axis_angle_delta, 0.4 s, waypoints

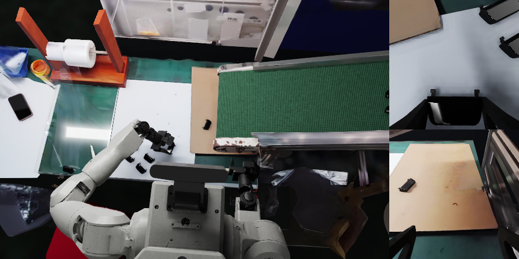R 355 -229 145, 92 4 -39, 3 -100 -4, 89. L 426 121 22, -20 -64 -74, -96 29 1, 56. Camera 16 -10 1423, 35 1 -94, 8 -100 2

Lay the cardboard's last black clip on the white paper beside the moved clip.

right position: -0.1 -0.2 -0.1; gripper: 8.9
left position: 0.0 -0.2 -0.2; rotation: -0.39 -0.92 -0.04 0.6; gripper: 9.0
